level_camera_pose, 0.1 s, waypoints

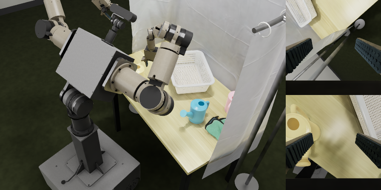R 65 1170 1369, 9 96 25, 94 0 -33, 75. L -180 1014 1691, 56 82 8, -81 53 25, 76. Base. Camera 1349, 0 72 69, 100 0 0
R516793592509596525594500467075 L455753673556582508419553525076 B500500500

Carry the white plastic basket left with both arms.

R516792592508596526595500468076 B499495496
